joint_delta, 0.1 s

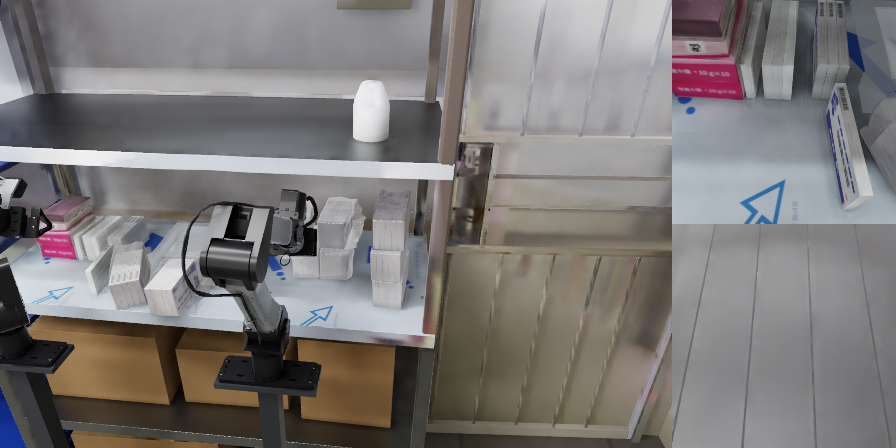R joints -4 61 29 -5 -8 -6, 325 -279 135, 79 9 -60, 11 -99 0, 68. L joints 43 28 42 -56 34 25, 189 325 230, 83 1 -55, 2 -100 2, 98. Camera -750 -506 783, 88 10 -47, 11 -99 0

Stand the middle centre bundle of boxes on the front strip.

R499495509506499502459
